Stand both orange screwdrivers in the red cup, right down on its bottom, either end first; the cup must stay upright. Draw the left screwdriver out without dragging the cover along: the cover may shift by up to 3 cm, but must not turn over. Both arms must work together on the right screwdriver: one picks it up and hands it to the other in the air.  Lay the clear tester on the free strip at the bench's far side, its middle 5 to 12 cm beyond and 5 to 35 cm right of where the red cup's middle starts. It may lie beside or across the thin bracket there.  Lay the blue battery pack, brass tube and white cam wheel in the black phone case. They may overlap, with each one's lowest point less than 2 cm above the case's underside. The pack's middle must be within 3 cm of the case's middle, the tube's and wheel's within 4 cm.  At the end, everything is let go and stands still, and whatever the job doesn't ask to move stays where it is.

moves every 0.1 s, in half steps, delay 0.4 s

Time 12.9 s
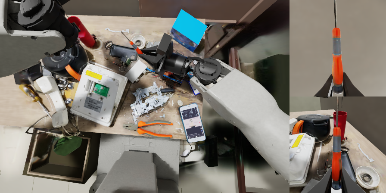C584 R490599297411523539540498592013e601564188 L426565330446528580417500444013e360526243

L506550498
L506534504e513532485
L506530502e511534483
L506532494
L503536488
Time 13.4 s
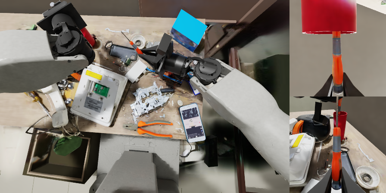C584 R490599297411523539540498592013e601564188 L426585328446530579417498444013e363537239

L504524496
L504518500
L504514502e507520487
L506514500e507524483
L506520494
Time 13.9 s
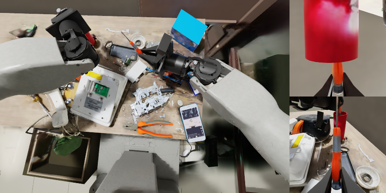C584 R490599297411523539540498592013e601564188 L426591328446529579417498444013e364542236

L505522490
L506510496
L504502502
L504500502
hold
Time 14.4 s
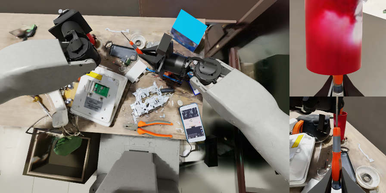C584 R490599297411523539540498592013e601564188 L426593329446528579417499444013e366545235

hold
hold
hold
L500500500502500500522
L500500500502500500522
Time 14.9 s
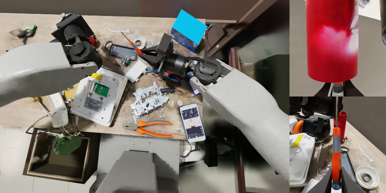C584 R490599297411523539540498592013e601564188 L426594328447529579417499445013e366545234

L500500500500500500519
hold
hold
hold
hold
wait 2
